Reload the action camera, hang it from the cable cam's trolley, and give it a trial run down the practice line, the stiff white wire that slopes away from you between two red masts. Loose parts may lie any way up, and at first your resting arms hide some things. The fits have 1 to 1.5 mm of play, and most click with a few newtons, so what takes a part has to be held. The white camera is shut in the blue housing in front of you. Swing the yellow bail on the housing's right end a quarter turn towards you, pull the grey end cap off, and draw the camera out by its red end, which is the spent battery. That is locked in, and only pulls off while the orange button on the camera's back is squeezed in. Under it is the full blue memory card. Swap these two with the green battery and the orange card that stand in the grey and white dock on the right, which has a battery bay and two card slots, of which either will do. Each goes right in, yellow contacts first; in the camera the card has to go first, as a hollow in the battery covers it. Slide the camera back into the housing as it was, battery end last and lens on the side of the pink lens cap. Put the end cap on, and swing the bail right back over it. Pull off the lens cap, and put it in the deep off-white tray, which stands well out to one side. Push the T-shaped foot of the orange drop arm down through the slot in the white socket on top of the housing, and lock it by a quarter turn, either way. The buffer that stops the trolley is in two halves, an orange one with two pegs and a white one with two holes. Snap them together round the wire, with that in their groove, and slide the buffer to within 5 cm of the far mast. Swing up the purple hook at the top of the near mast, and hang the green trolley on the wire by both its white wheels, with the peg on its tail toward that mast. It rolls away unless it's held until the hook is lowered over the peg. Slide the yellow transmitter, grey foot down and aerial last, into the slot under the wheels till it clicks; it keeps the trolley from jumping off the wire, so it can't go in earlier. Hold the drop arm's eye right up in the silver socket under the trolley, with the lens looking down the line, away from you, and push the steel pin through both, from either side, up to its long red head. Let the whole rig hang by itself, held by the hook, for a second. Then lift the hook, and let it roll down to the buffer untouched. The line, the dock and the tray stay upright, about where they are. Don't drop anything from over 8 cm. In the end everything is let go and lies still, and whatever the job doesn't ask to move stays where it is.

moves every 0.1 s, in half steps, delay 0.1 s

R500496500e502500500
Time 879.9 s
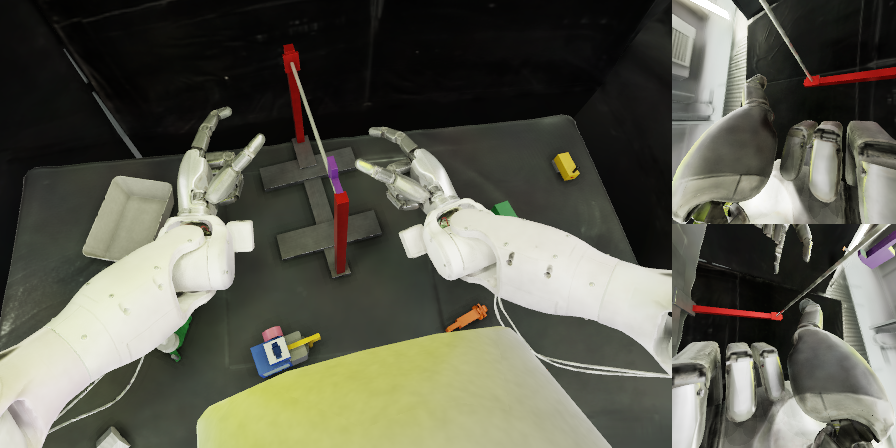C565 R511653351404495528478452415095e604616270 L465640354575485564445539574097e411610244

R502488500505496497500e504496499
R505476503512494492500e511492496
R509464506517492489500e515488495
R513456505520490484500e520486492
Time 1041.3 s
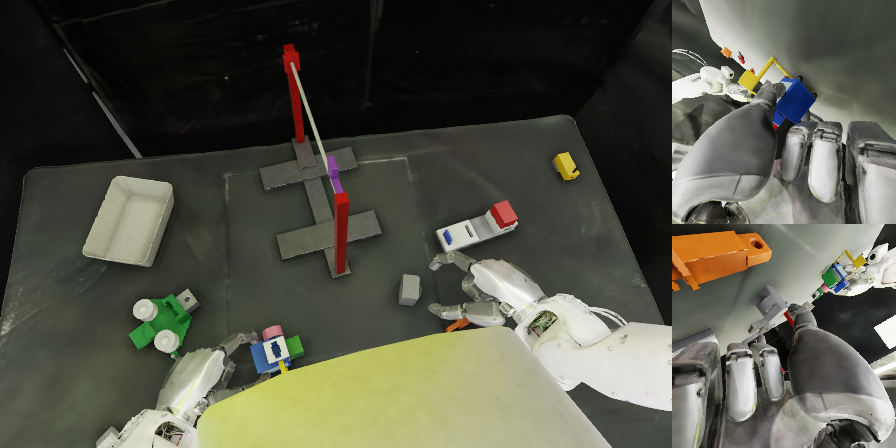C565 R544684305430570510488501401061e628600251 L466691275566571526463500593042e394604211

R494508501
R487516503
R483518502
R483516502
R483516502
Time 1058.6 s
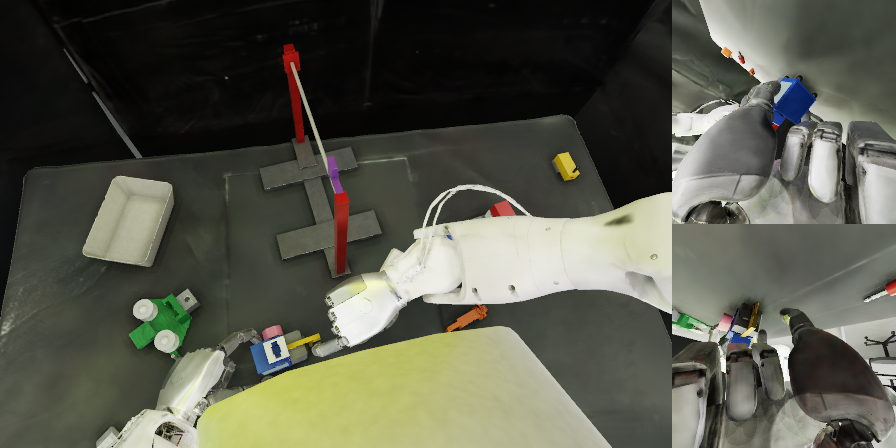C565 R499685284463592489590539521036e588593286 L467691275566571526463500593055e394604210

R509430498500502500518 L468464489
R506454501500500500510 L475476492
R502488502e498486502 L490494498
hold
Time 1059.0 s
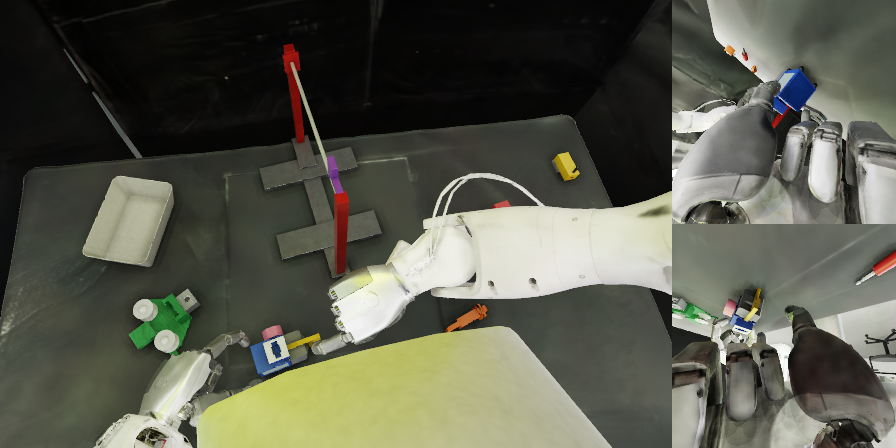C565 R500676284463592489590539520052e592588285 L463687273566571526463500593055e392600206

hold
hold
R492496498495504503500e500502500
R475488491486516507500e500508500
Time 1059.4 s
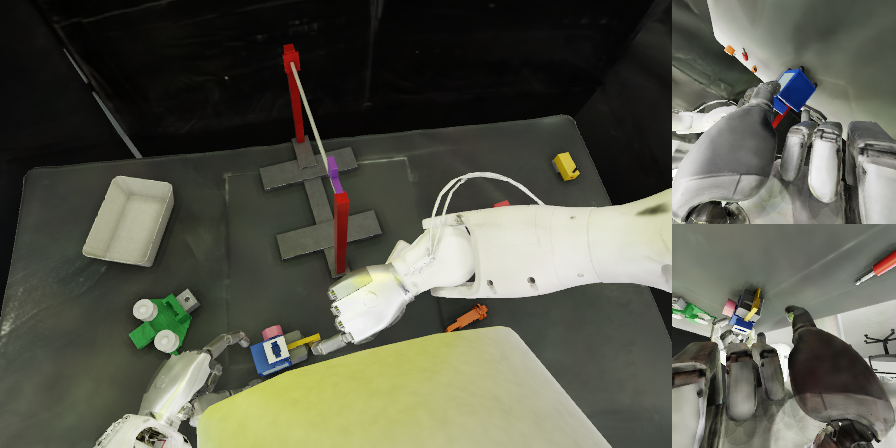C565 R500675284462592488590539519052e591588285 L462687273566571526464500593055e392600206

R452478483475532513500e500516498
R440472483464546517500e500524498
R437472488455556519500e500528498
R441476497448564515500e501534496
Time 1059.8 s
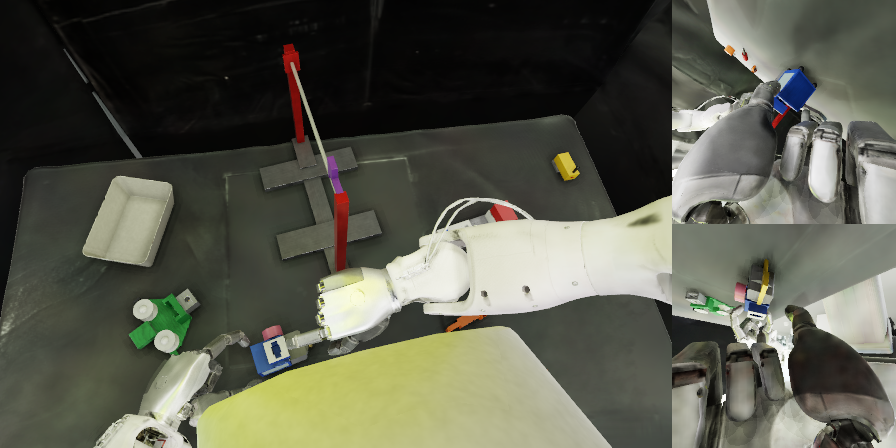C565 R489671281449584481586549485052e591591285 L462687273566571526463500593055e392600206

R452488504443568508500e501536494
R468504507440566501500e501536494
R484518507442562495500e502534492
R495530503445556490500e502530492
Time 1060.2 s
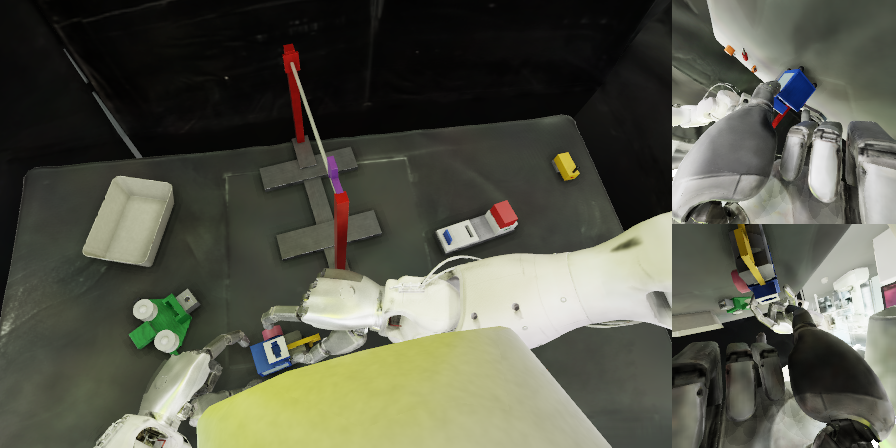C565 R481669282435572478561533428052e592598284 L462687273566571526463500593055e392600206

R505534495454546488500e501526494
R508530490464534488500e501518494
R508520493479520493500e501510496
R503508497492506498500e500504500
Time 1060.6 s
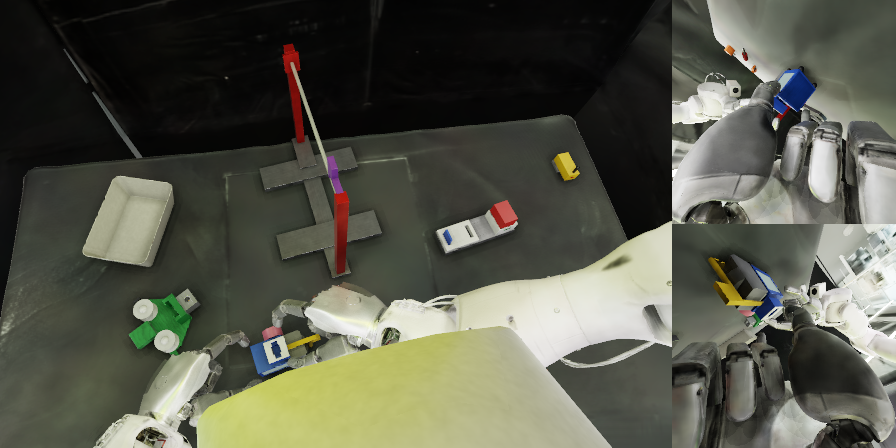C565 R482676281433570476537503407052e592603282 L462687273566571526463500593055e392600206

hold
hold
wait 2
L494494499e497494493
L483482494e495482478
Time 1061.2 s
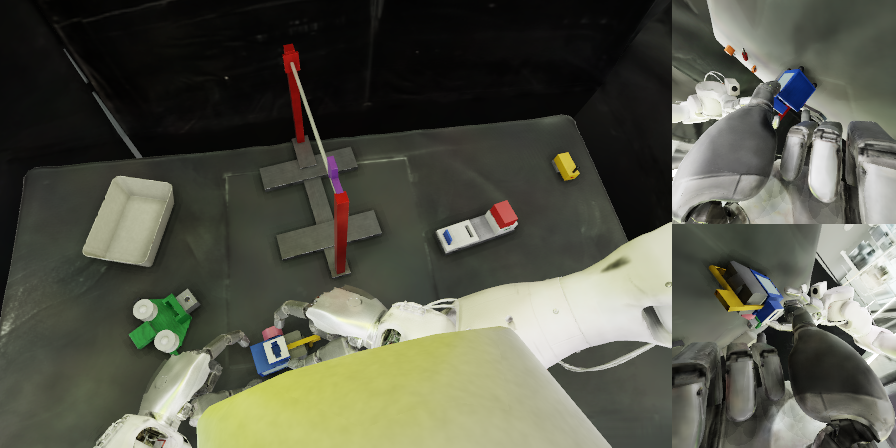C565 R482676281433570476535501407052e592603282 L462687273566571526463500593055e392599205

L481478494e495480474
L491490496e497490485
hold
hold
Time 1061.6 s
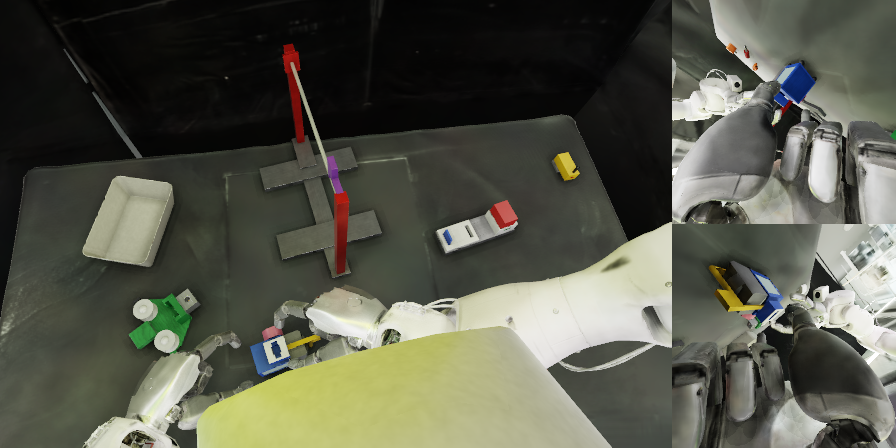C565 R482676281433570476536501407052e592603282 L460684272566571526463500593055e391597202

hold
hold
R494508499
R489514495
R491508496
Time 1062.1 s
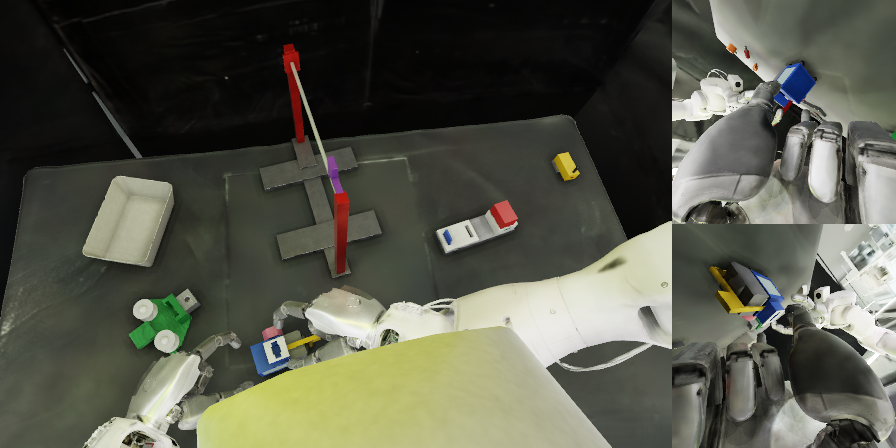C565 R481677281433570475536501407052e591604283 L460684272566571526463500593055e391597202

R492506498
R490510498
R491510496e499518494
R493508496e501520494
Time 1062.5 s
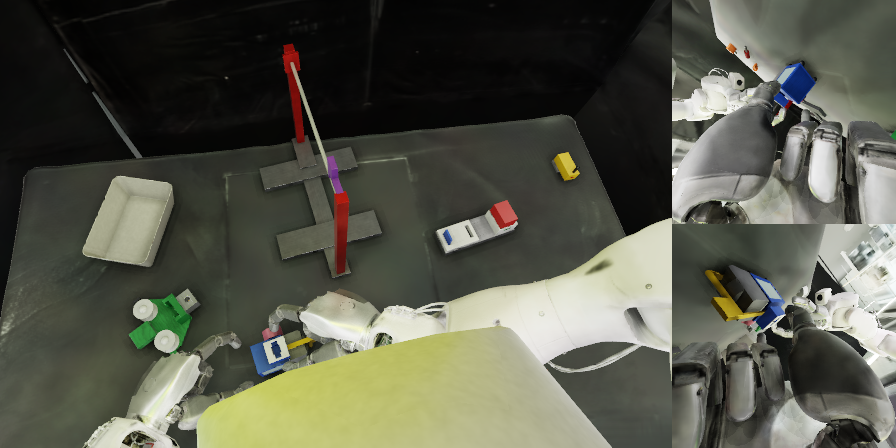C565 R479679280433570475536501407052e589606283 L460684272566571526463500593055e391597202

R493510496
R491510496
R493508496
R494506499500500498489
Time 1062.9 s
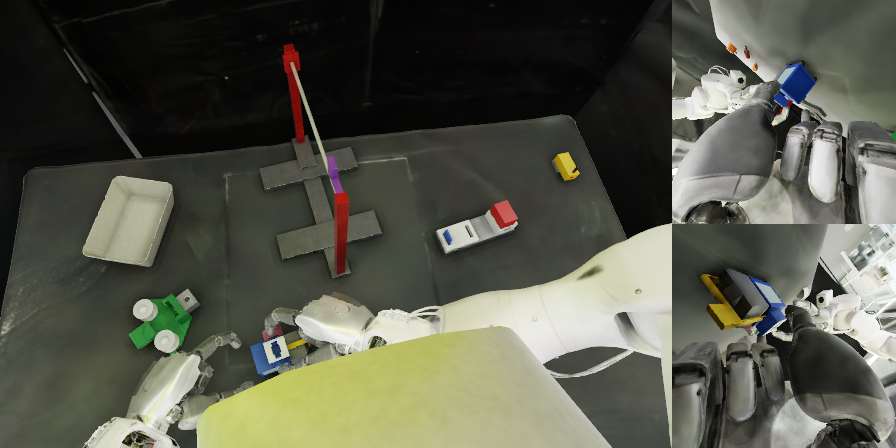C565 R478681279433570475536501407052e588609282 L460684272566571526463500593055e391597202

R494506499500500498489
R496504499500500500495e504512493
R498502500500500500460e508512493
R502502500500500500460
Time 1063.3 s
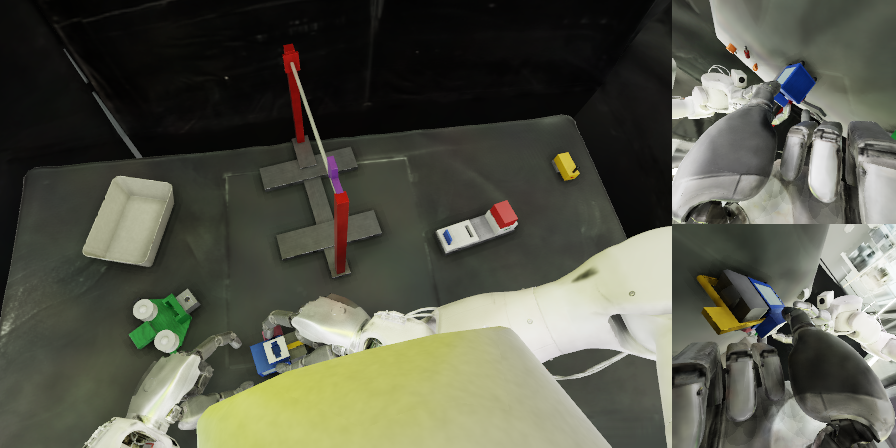C565 R476682279434571475536501407037e587610282 L460684272566571526463500593055e391597202

R502500500500500500471
R502500500500500500471
R500500500500500500471
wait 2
R500496500
R500492500
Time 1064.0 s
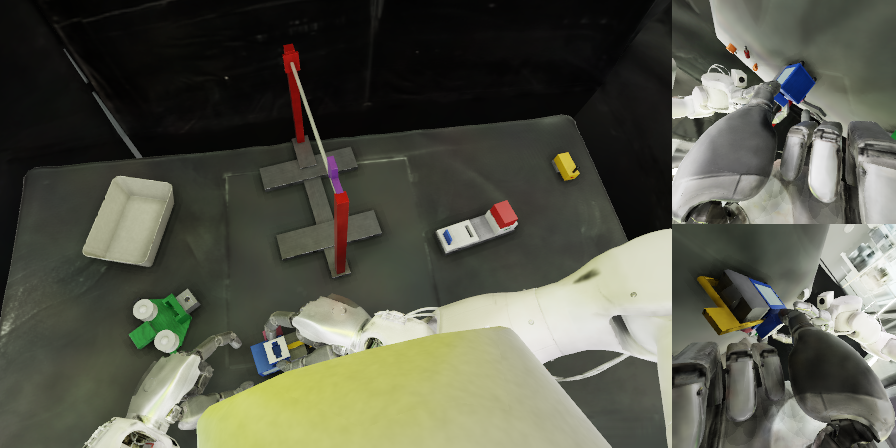C565 R477682279434571475536501407032e588611281 L460684272566571526463500593055e391597202

R500482500
R500472502
R500482502
R500494502
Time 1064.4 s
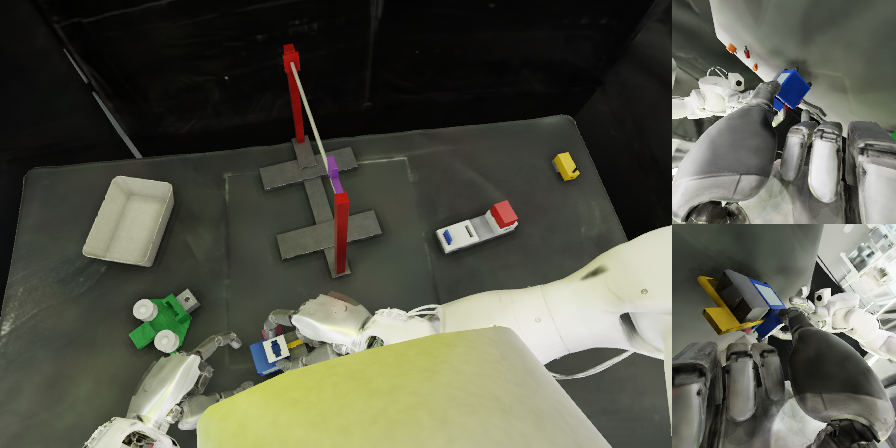C565 R477679279434571475536501407032e589609282 L460684272566571526463500593056e391597202

hold
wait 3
R519478506
R538456514
R528472514
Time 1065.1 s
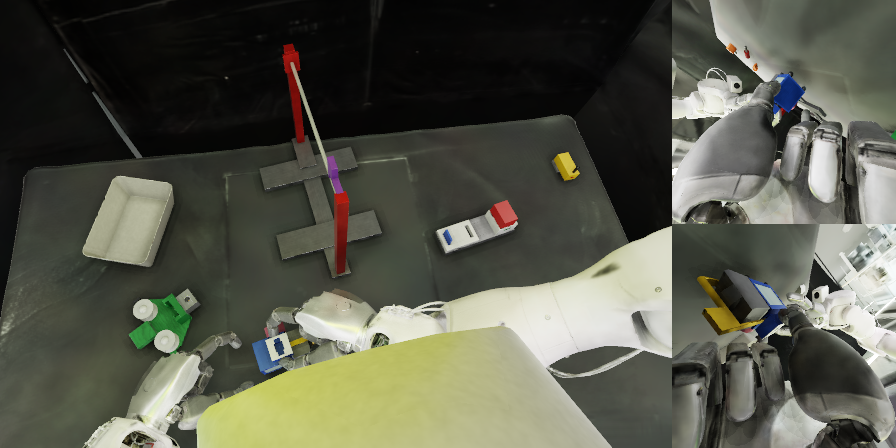C565 R479675280434570475536501407032e591607281 L460684272566571526463500593056e391597202

R507494504
R500500498
hold
hold
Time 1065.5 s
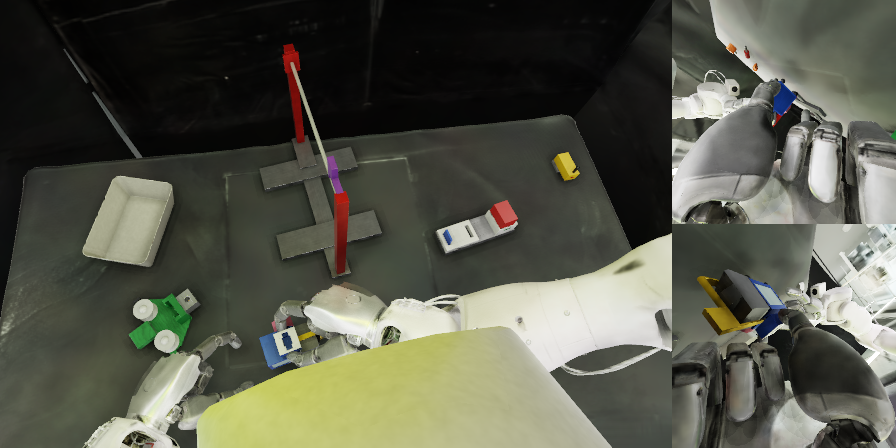C565 R482673281434570475536501407032e595604281 L460684272566571526463500593056e391597202

R500496502503498503490e500500500
R494486507513492507490e502500498
R492472510524484513490e507498497
R492462510533476518490e509498496
R494458509542470522490e511496496
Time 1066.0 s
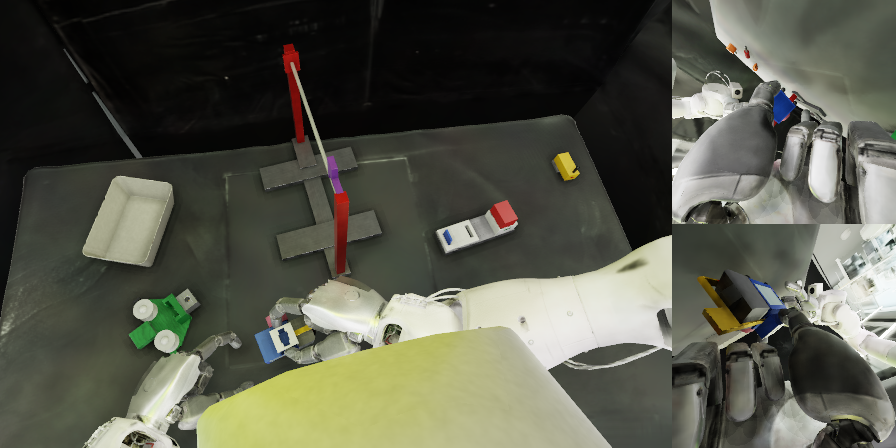C565 R480669282431569478544516412032e596604281 L460684272566571526463500593056e391597202

R500460502549464521490e511496494
R510468492551458517490e513496495
R519478486554454514490e516496493
R528494484556452508490e516496493
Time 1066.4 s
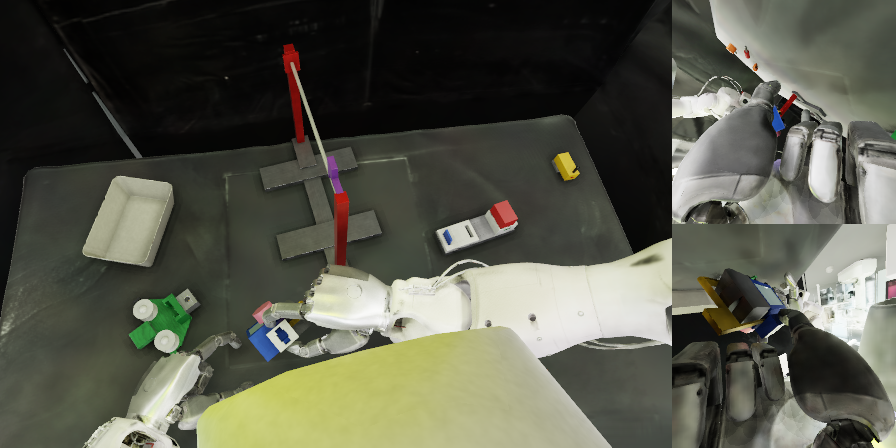C565 R481661281427566482561551440032e598603279 L460684272566571526463500593056e391597202

R538510484554454504490e514496493
R544520485549456499490e513494495
R545528490544460495490e511496494
R542528495536466494490e509498496
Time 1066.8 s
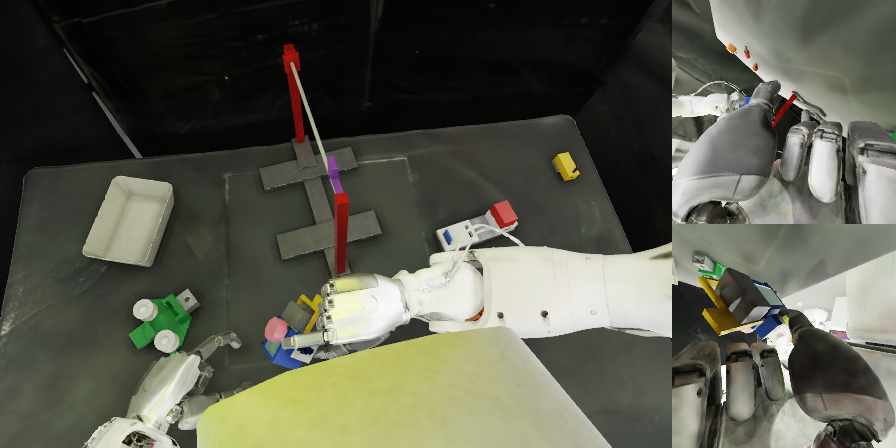C565 R489663278432572484573567488032e601602278 L460684272566571526463500593056e391597202

R535524498526476493490e507498495
R520516500515486497490e504498499
R508506502504496499490e500500500
hold
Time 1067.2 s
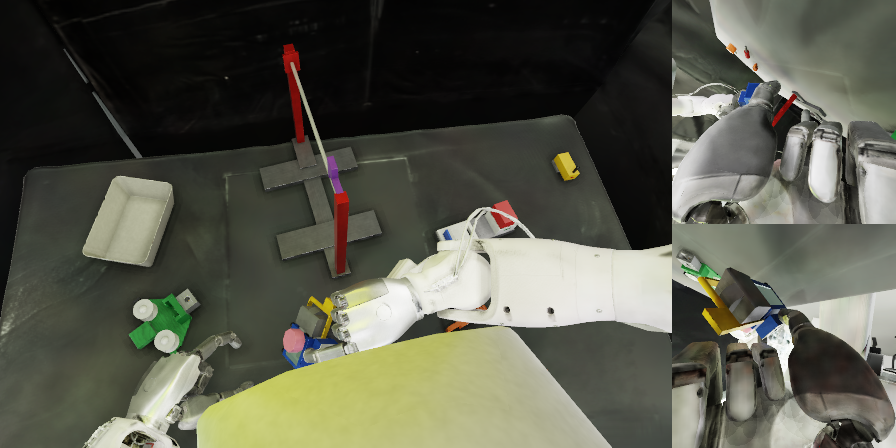C565 R495667278437576486576564510032e603602278 L460684272566571526463500593056e391597202

hold
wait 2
L507494504501504496500e500502500
L528476514505516487500e501506504
L550452523509528477500e502514509
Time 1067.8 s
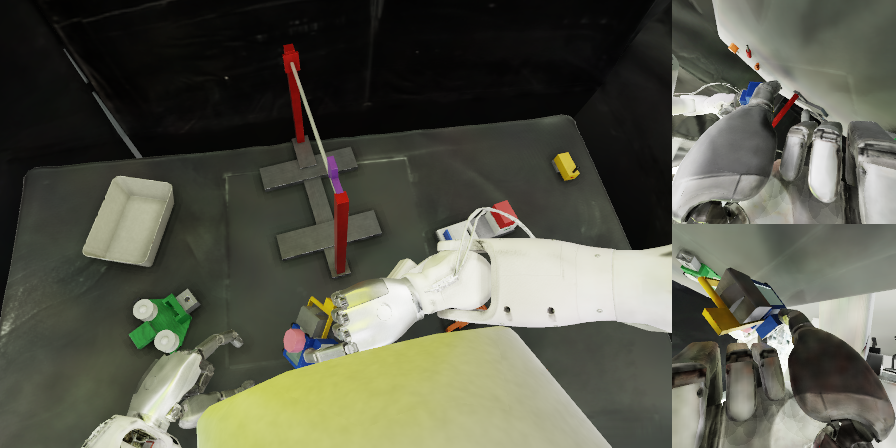C565 R495667278437577486576564510032e603602278 L461683273568569524466500594056e392597202

L562432526513534468500e504518511
L558422523516532465500e506520511
L544424516515528469500e504518509
L525448508511518478500e503512505
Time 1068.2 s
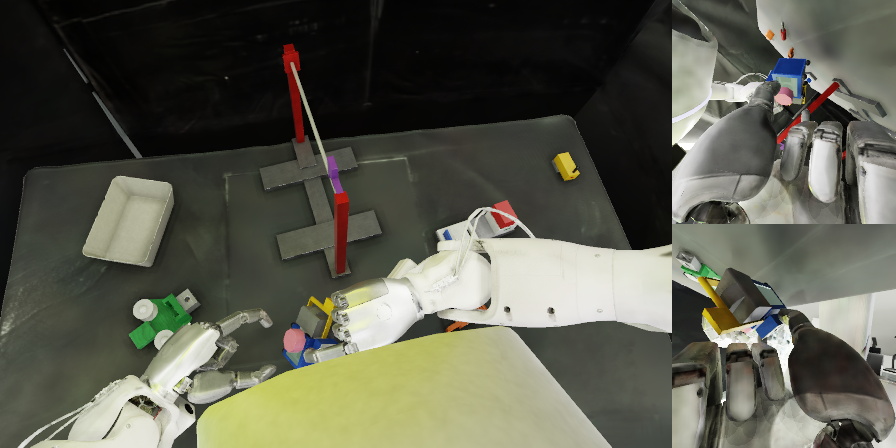C565 R495667278437577486576564510032e603602278 L473668278586549512489495599056e392601204

L507480504504506491500e502506502
hold
hold
hold
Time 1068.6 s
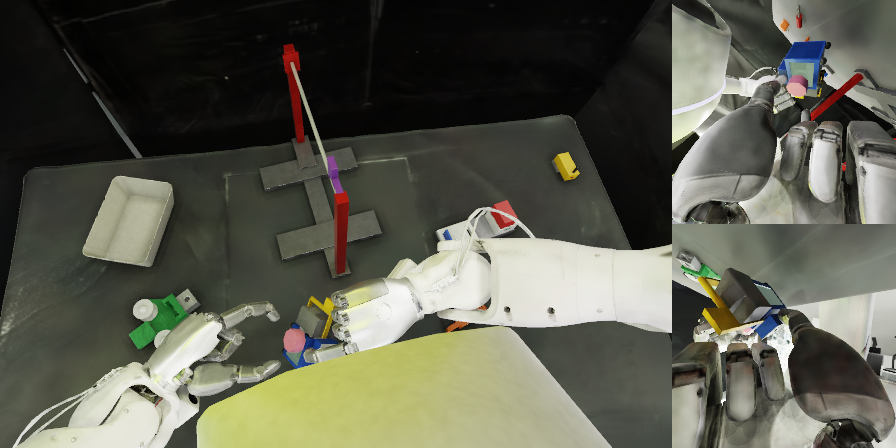C565 R495667278437577486576564510032e603602278 L475663278590543509494493600056e393602205

hold
L508504500502502498496
L516508501
L520510502504504499500
L520510502506504499500
L514506501
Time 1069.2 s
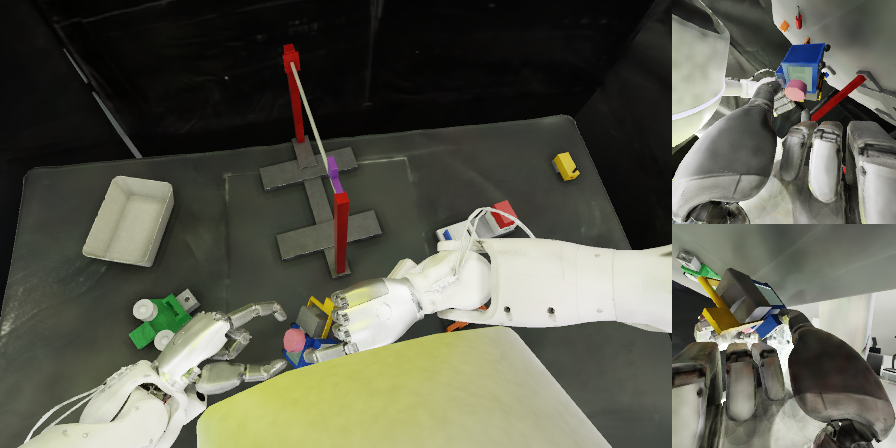C565 R495667278437577486576564510032e603602278 L478665279590542508495491599054e394604207

L512504501
L514506501
L514506501
L510506500500500500488
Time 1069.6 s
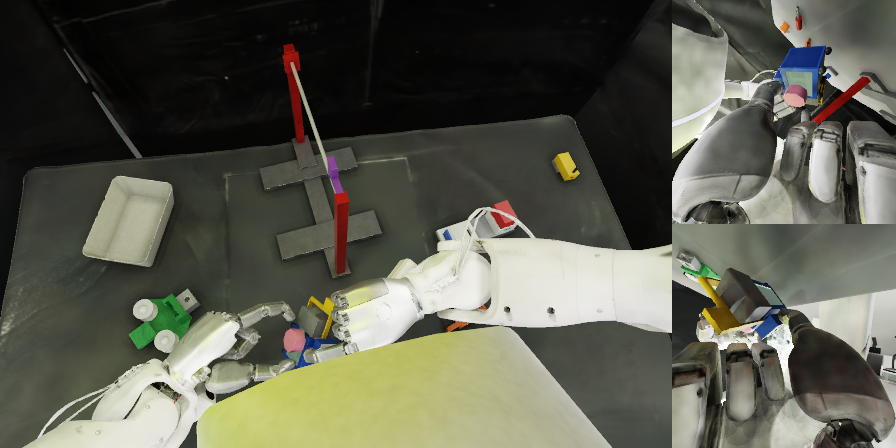C565 R495667278437577486576564510032e603602278 L481666279590542508496489599054e394607208

L508504500500500500488
L506502501500500500460
L502500500500500500461
L500500500500500500474
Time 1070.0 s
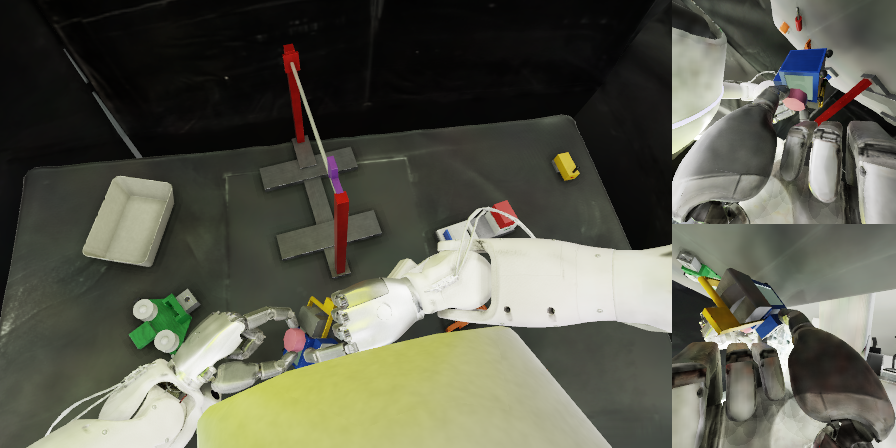C565 R495667278437577486576564510032e603602278 L482667279591542508496489599030e395607209

L500500500500500500474
L500500500500500500474
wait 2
L492492498
L482484498
L476482499
L478482497
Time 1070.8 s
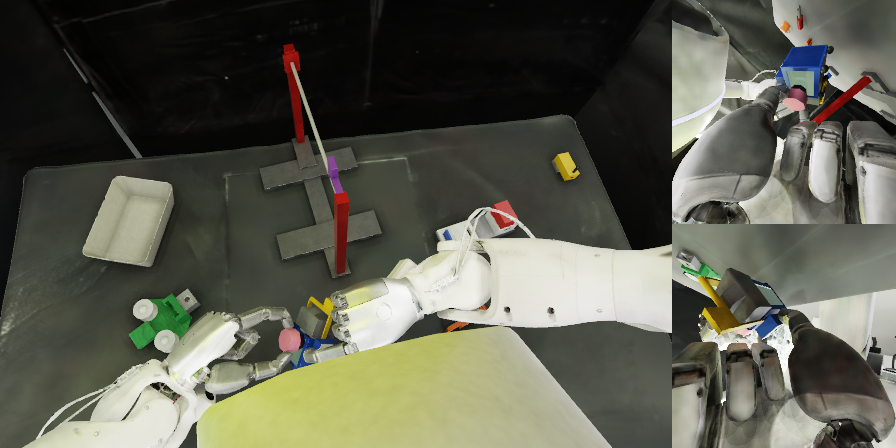C565 R495667277437576486576564510032e603602278 L480665279591542508496490599030e394606208

L488488499
L496496501
hold
hold
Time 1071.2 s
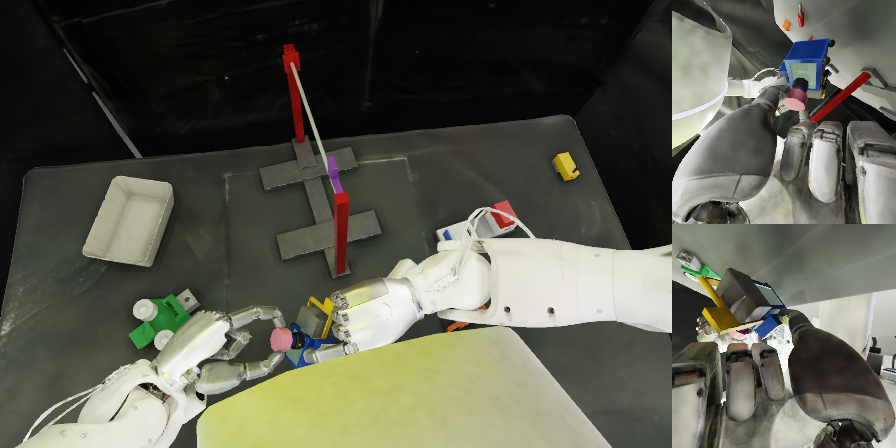C565 R495667278437577486576564510032e603602278 L478663279590542508496490599030e393603206

L500466500
L500434500
L498424502
L498424502
L498458502
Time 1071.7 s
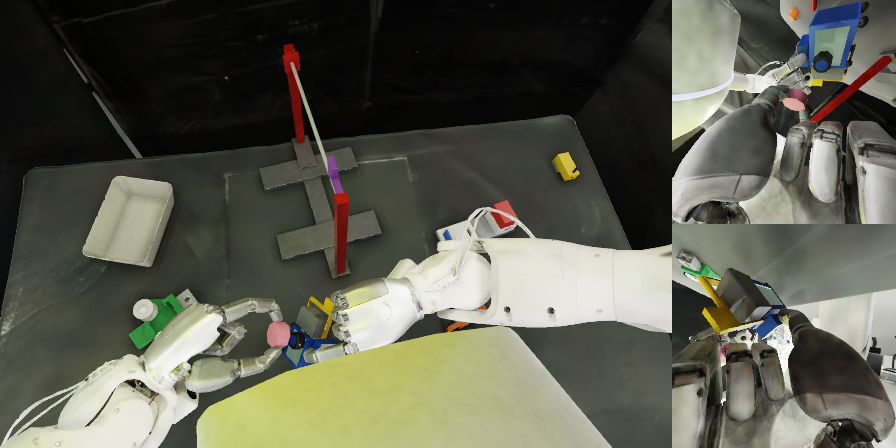C565 R495667278437577486576564510032e603602278 L478650279591542508496490599030e392597202

L498490500
hold
hold
L496510507499502504490e501502504
L485532523500504518490e501510515
